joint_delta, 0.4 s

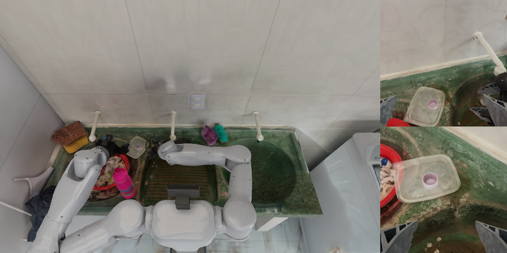R joints -13 -78 1 -99 113 32 -54, 431 188 134, 50 46 -73, 68 -73 0, 54. L joints 2 28 -27 -136 -116 53 10, 355 306 339, 78 -20 -59, -25 -97 0, 83. Camera -178 -30 1237, 57 1 -82, 1 -100 -1

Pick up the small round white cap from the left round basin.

R466349453724425493609499
